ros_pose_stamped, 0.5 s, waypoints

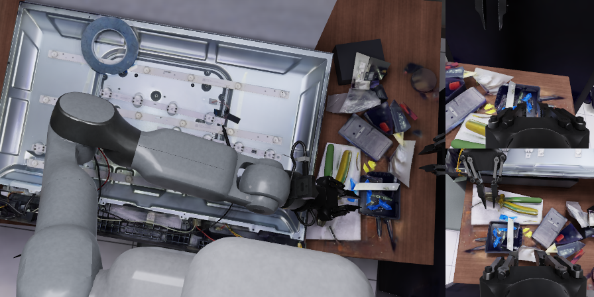R 350 -363 199, -4 27 -96, 99 14 0, 29. L 251 -260 116, 10 -78 -62, -98 -18 8, 20. Camera 108 13 1361, 17 3 -99, 17 -99 0
right_pose: {position: {x: 0.3503, y: -0.3629, z: 0.1990}, orientation: {x: -0.648, y: -0.749, z: -0.091, w: 0.106}}
right_gripper: {position: 0.0288}
left_pose: {position: {x: 0.2512, y: -0.2599, z: 0.1160}, orientation: {x: 0.703, y: -0.563, z: 0.312, w: 0.304}}
left_gripper: {position: 0.0198}

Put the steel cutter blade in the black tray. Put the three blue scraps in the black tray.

finished: true
